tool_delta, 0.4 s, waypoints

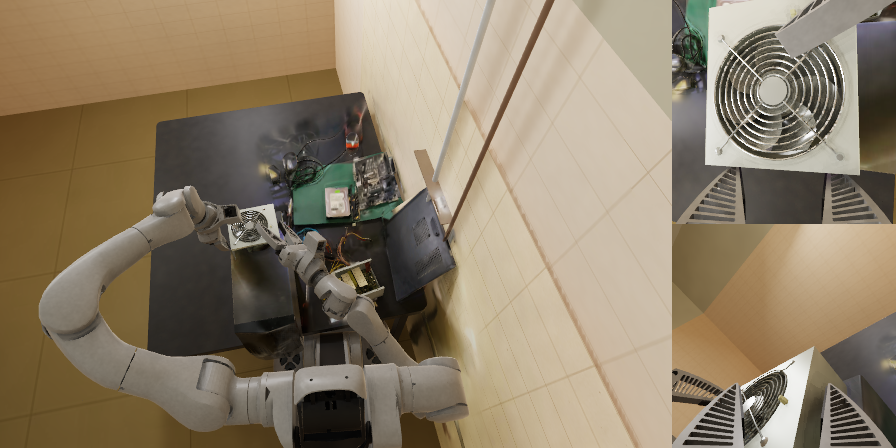R -222 1106 642, -64 12 76, 62 66 42, 79. L -363 1121 621, 4 96 28, 22 26 -94, 79. Camera 1537, -2 86 51, 100 2 0

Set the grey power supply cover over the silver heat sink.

R491493499503499501498 L502502504500501501501
